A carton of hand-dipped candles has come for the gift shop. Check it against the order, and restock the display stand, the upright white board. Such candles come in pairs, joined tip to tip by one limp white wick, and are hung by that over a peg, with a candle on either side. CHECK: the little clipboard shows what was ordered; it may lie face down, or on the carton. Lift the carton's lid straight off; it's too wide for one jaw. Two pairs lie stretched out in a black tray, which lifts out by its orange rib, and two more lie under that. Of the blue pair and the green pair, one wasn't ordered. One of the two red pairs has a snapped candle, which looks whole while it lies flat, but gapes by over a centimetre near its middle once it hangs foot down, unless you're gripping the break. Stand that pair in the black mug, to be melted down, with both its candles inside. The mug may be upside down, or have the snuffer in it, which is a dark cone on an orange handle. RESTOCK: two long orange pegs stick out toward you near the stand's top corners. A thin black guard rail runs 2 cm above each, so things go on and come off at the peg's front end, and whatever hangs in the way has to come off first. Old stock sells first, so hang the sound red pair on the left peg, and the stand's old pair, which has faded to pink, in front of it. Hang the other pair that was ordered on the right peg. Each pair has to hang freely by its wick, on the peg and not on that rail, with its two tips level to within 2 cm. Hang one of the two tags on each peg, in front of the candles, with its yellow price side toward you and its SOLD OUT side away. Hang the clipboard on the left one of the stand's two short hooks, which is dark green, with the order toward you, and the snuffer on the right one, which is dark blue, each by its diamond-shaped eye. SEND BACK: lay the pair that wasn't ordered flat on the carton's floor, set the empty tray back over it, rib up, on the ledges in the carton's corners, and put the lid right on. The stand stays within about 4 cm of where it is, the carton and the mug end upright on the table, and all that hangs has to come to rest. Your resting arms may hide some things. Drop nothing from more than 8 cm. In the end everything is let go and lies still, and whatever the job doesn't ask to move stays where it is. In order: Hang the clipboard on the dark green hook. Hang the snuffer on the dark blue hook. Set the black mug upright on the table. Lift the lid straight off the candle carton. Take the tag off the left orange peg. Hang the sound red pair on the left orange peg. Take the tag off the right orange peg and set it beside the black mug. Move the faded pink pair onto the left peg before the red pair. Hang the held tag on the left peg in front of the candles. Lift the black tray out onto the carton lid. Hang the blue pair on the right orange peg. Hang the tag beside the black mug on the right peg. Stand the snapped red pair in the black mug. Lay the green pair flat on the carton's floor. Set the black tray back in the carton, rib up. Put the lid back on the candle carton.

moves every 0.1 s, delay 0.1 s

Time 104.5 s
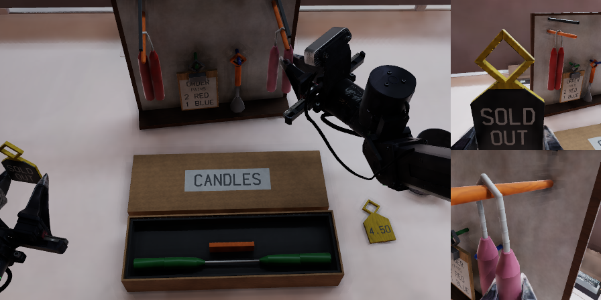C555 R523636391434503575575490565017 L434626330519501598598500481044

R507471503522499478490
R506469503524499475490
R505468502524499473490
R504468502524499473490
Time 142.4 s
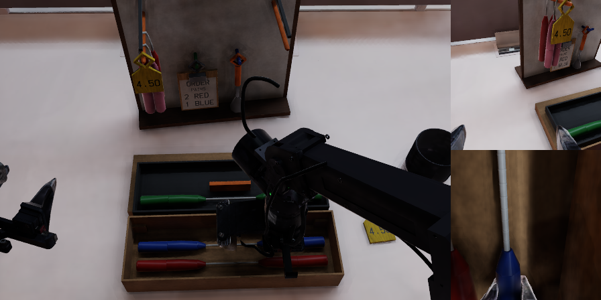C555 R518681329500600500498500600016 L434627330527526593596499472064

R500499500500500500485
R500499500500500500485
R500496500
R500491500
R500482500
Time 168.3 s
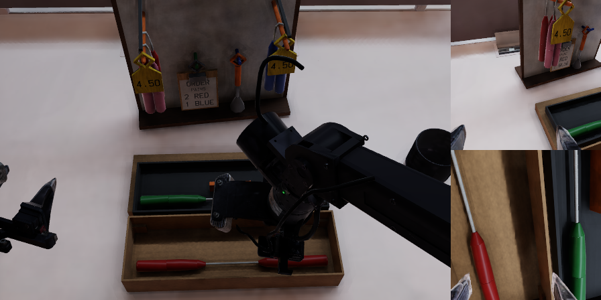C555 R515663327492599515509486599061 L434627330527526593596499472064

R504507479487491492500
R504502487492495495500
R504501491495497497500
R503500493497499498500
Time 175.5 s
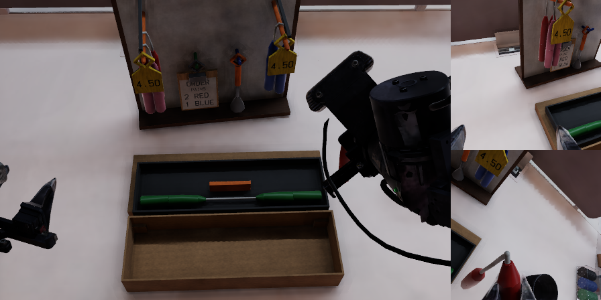C555 R544613342500554584577446534016 L434627330527526593596499472064

R557484532519512522490
R553483530520511519490
R550482528520510517490
R544482524519508514490
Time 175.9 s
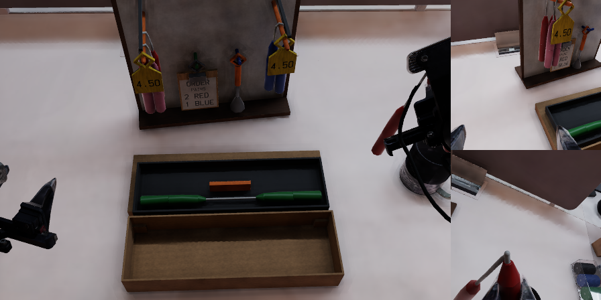C555 R568612352504538592592463511016 L434627330527526593596499472064

R539483522517506511490
R530484518515504508490
R525485515513504506490
R517486510511503505490
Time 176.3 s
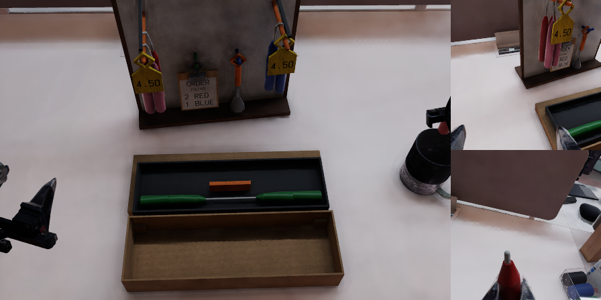C555 R582610359509524597597474498015 L434627330527526593596499472064

R513488508509502503490
R506489505506501502490
R503490503505501501490
R501491502504501501490
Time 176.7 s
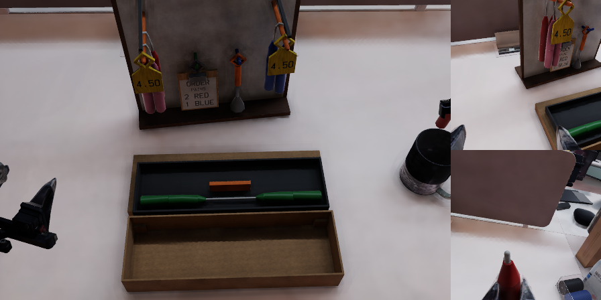C555 R587610361510519598597477494015 L434627330527526593596499472064

R501491502504501501490
R501492502503501501490
R501492502504501500490
R500493501503500500490
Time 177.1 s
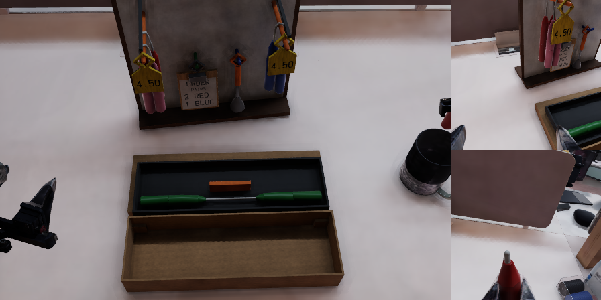C555 R587609361510518598597478494015 L434627330527526593596499472064

R500494501
R500498500
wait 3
R500502500
R500506500
R500513500
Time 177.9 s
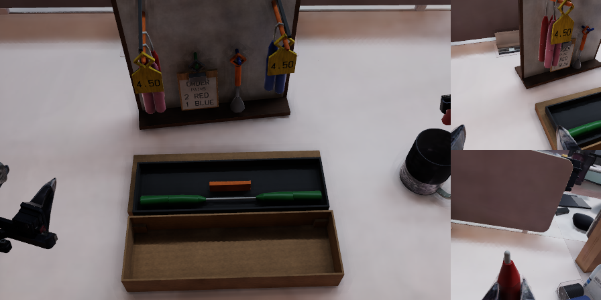C555 R587608362510516598597478493015 L434627330527526593596499472064

R499521500
R498528500
R497532500
R497535500
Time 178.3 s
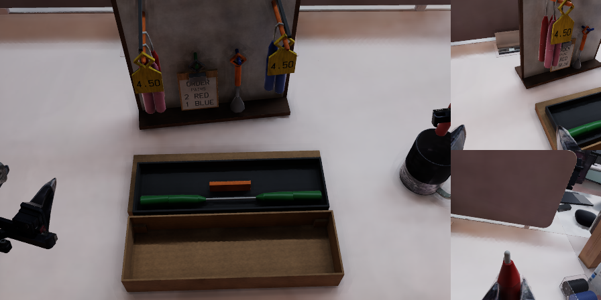C555 R586616361510516598597478494015 L434627330527526593596499472064

R497535500
R497532501
R497529501501500498490
R496525500501500497490
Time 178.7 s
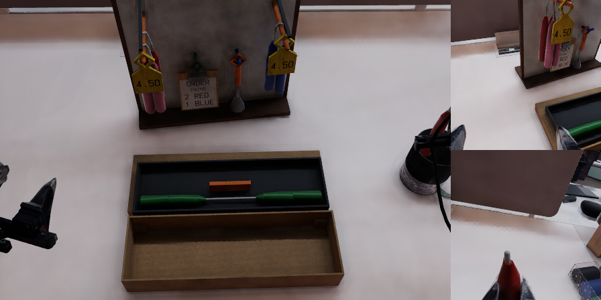C555 R585630362509517598597478494015 L434627330527526593596499472064

R495524500501500496490
R496523500
R498524500
R499524499501501500490
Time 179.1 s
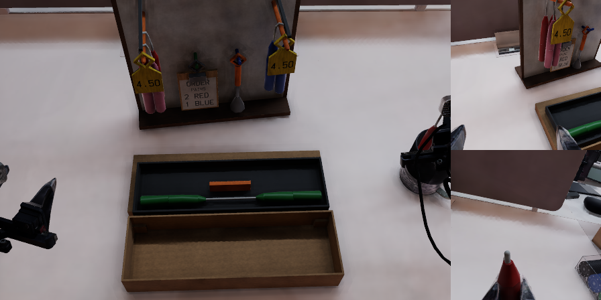C555 R583639362510516598597476494015 L434627330527526593596499472064

R500525499501501501490
R501524499500501503490
R502524498500501504490
R503518498501501505490
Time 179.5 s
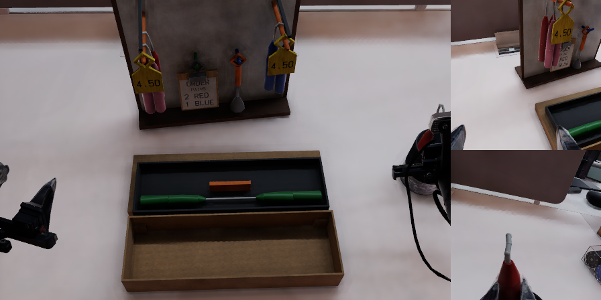C555 R583648362510515598597478494015 L434627330527526593596499472064

R502516498500501504490
R501510498500500503490
R501508498
R501506498
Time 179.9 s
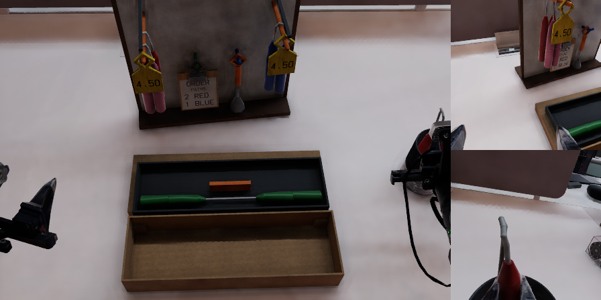C555 R584652362511514598598482492015 L434627330527526593596499472064

R499505498
R499505498
R499505498
R499504498
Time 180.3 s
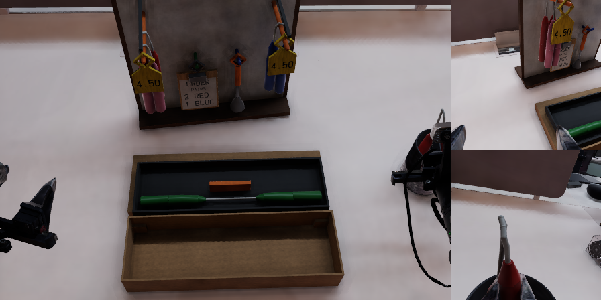C555 R585653362511514598598482492015 L434627330527526593596499472064

R499503499
hold
hold
hold
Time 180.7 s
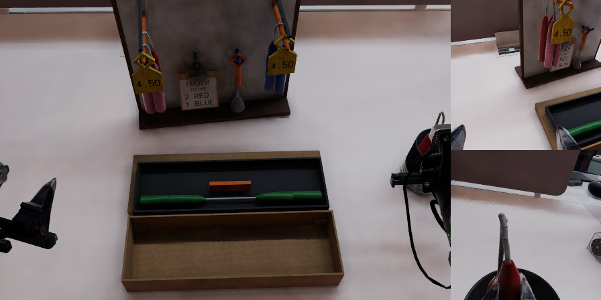C555 R584654362510515598598482492015 L434627330527526593596499472064

hold
R500500500500500501516 L503503502498502503463
R500500500500500501516 L506506503496505505463
R500500500500500500512 L514514506491510511476
L520521508488515515495
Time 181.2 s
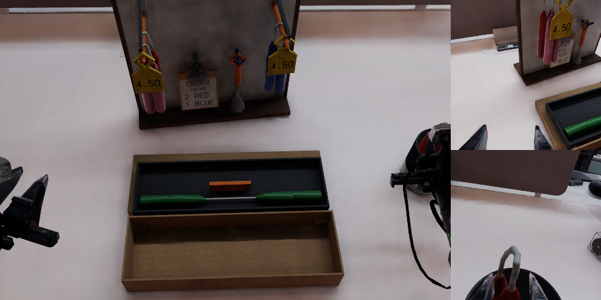C555 R584654362510515598598483492029 L436628332529531591595503469030

R500499499 L526528510485521520500
L529532511483524522500
R499495493 L531533511483528522500
R499489488 L531534510483530521500
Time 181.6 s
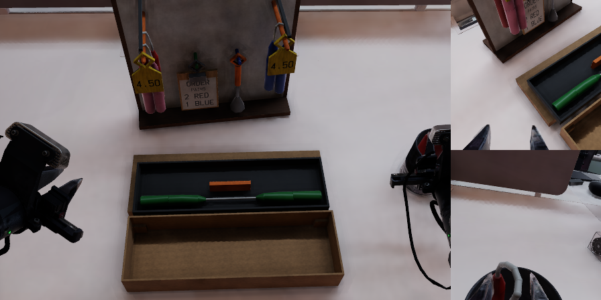C555 R584654361510515598598483492029 L444637336538552576584514448027

R499479483 L531534508484532519500
R498473479 L531533507485533517500
R495476481496498498500 L530533506485534514500
R491485484492496496500 L530533505484535512500
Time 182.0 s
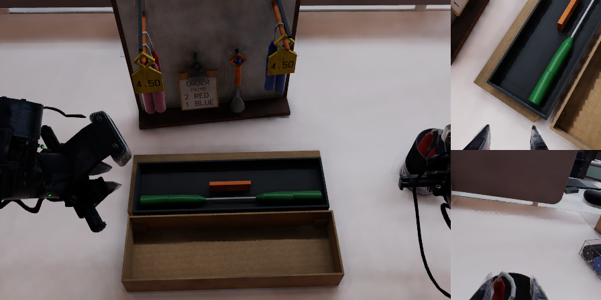C555 R583643355510513599598483492029 L457651343546578542549517415027

R484502490486492492500 L527529503485533509500
R477512496482488490500 L524525500486530506500
R471520497478483486500 L517517497490522503500
R467521496476480484500 L512511494492516502500
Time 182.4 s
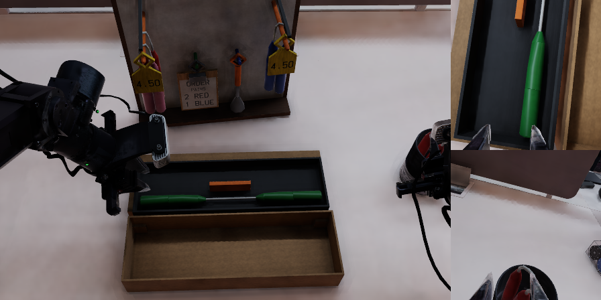C555 R577642352501528596596474507029 L466662347546588511512505401027

R465522494476477484500 L506504493495508500500
R465522493476476484500 L503501493496504499500
R464524492476475485500 L502499493497502499500
R464523491477474486500 L502499494
